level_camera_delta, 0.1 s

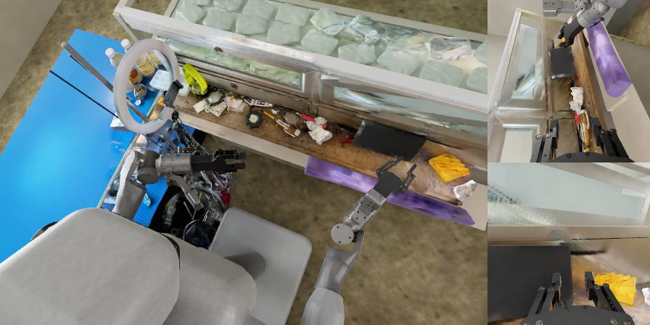R 297 818 201, 66 -24 71, 70 -14 -70, 31. L -145 762 216, 98 21 7, -18 93 -32, 43. Camera 940, -17 95 26, 98 18 0

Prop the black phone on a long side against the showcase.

R486495483500500500510 L500500500500500500501
